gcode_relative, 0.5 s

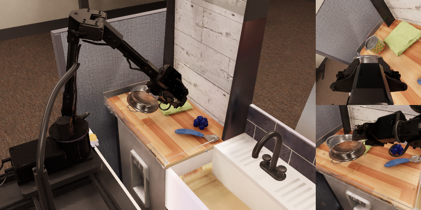R 260 14 125, 8 89 -44, 64 -39 -67, 36. Camera -156 -729 630, 42 73 -54, 87 -50 0

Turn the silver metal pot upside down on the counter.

G91 G1 X0.5 Y-6.6 Z-10.5 A-12.0 B-39.6 C23.4 S0.0
